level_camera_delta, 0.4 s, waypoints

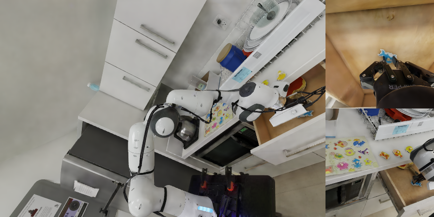R 53 714 695, 10 98 18, -86 -1 51, 32. Camera 567, -32 16 93, 46 89 0

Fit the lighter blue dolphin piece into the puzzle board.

R500500500500500500468
